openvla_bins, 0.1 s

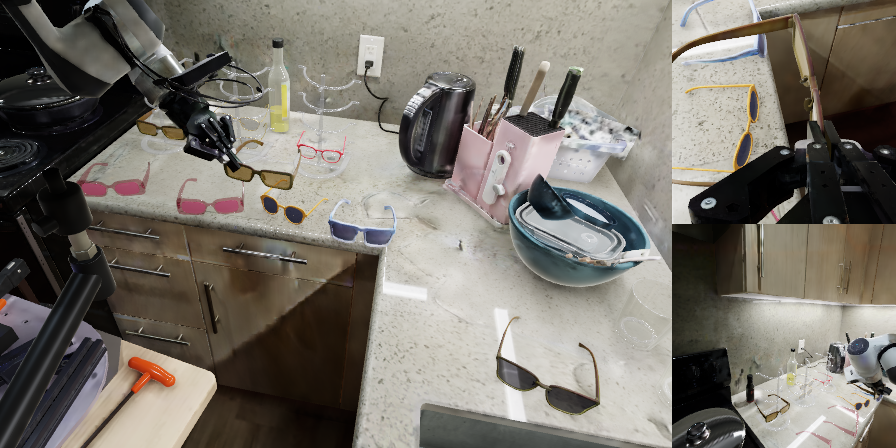R -198 -117 840, 61 74 29, -38 59 -71, 5. Camera 613, 5 -78 -63

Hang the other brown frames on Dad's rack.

122 125 130 128 127 128 0
